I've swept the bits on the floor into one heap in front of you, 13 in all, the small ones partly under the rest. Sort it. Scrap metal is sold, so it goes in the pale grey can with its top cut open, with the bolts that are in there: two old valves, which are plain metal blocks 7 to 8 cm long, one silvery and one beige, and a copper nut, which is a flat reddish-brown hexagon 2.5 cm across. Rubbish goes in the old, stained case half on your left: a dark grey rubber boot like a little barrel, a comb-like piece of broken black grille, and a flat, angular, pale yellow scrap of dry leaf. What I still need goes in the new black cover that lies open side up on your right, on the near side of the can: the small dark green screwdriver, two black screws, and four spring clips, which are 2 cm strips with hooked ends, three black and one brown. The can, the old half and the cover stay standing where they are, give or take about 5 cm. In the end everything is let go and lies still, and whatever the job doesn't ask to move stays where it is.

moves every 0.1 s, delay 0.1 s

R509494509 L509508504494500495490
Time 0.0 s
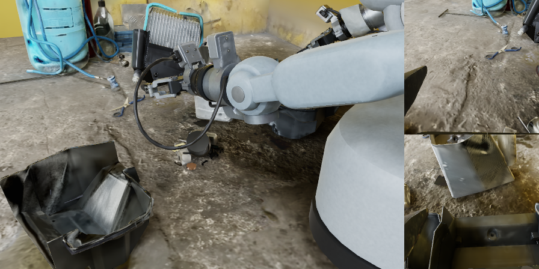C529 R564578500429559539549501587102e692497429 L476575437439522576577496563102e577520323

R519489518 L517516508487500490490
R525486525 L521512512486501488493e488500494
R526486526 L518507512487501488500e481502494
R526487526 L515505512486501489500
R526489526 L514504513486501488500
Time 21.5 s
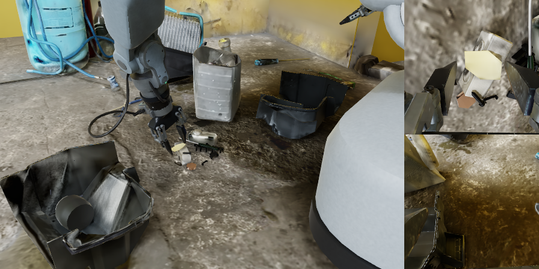C529 R610563543429559539549501587102e704477442 L484624449523593527564465568048e475486375

hold
L501500500501500499495
L501500500501500499495
L499501499500500500494
L498501498499500500494
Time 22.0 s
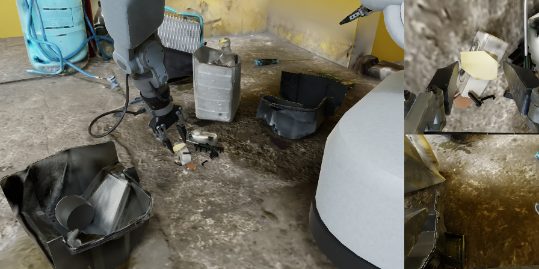C529 R610563543429559539549501587102e704477442 L484623449524593528564464568043e475486375

L499500499500500500494
L501500500500500500494
L501500501500500500494
L500500500500500500494
L500500500500500500494
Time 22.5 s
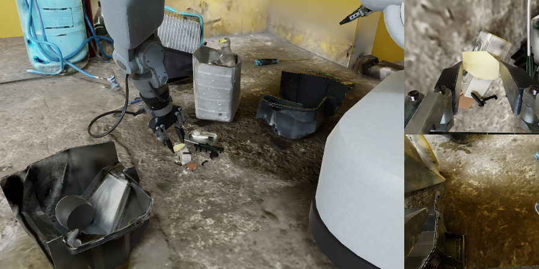C529 R610563543429559539549501587102e704477442 L484624449524593527564464568035e475486375

L500500500500500500494
L500500500500500500495
L500500500500500500495
L500500500500500500507
hold
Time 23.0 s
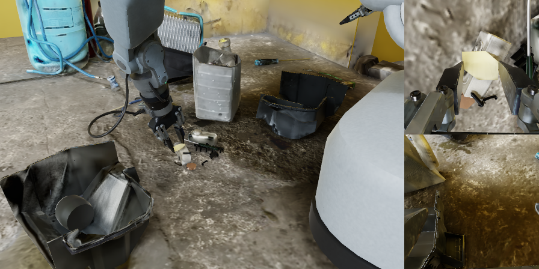C529 R610563543429559539549501587102e704477442 L484623449524593527564464568034e475485375

hold
hold
L499486498
L498471496
L490461483499499500500
L485459471499498501500
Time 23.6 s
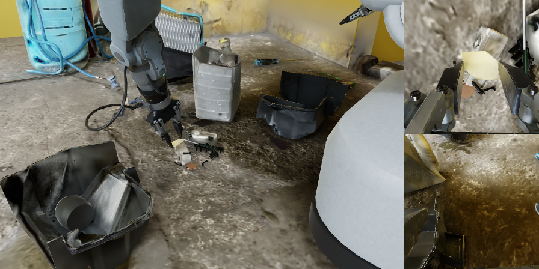C529 R610563543429559539549501587102e704477442 L482615445523594526564465569034e473480369

L483469467498496502500
L488478471497496502500e494474478
L491485474497496502500e496477485
L486486472496495503500
L484489468495494503500
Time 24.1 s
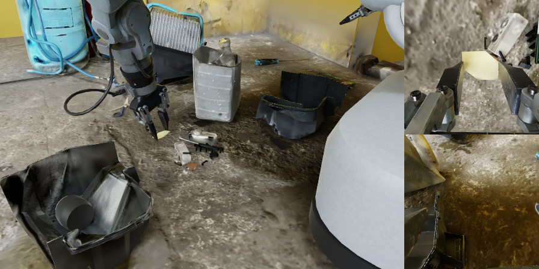C529 R610563543429559539549501587102e704477442 L474604431518596523560471575034e470469357

L485490470496494503500
L485492470496494503500
L485493469496494503500
L485494469496493503500
L484495469495493503500e502489486
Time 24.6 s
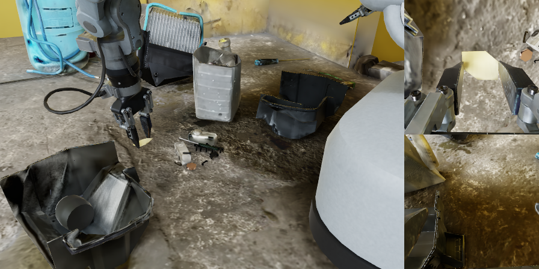C529 R610563543429559539549501587102e704477442 L466600414509598516551481584034e471462346

L484498469495494503500e502490489
L483499469495494503500
L484501467496493503500
L484503468496494503500
L484506468496495503500
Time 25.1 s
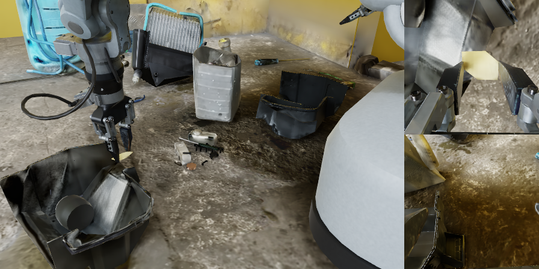C529 R610563543429559539549501587102e704477442 L458600398503600509542491590034e472459340

L483508468496495503500
L483512466496495502500
L484515467496495502500
L485519469498497502500
L487522471
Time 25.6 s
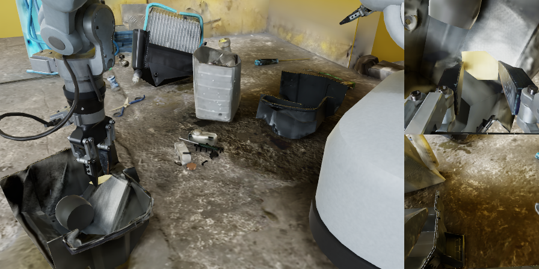C529 R610563543429559539549501587102e704477442 L450606385498600505536496593034e474461337

L489526473
L491525479
L494521487
L496518490
L498516494
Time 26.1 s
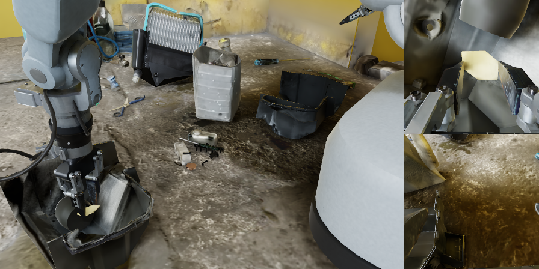C529 R610563543429559539549501587102e704477442 L446616377498600504535497593034e474466340

L499514495
L499511496
L499510496
L499509497e498504510
L500509497e498504510
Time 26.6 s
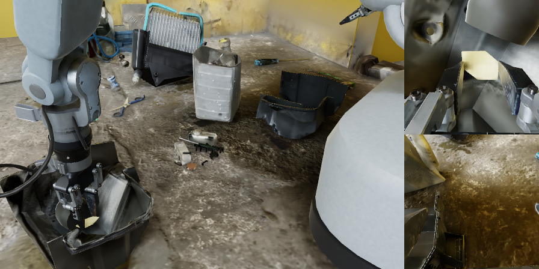C529 R610563543429559539549501587102e704477442 L446621375498600504535497594034e473469343

L499505498
L498504499
L500506499
L501505499
L501502499
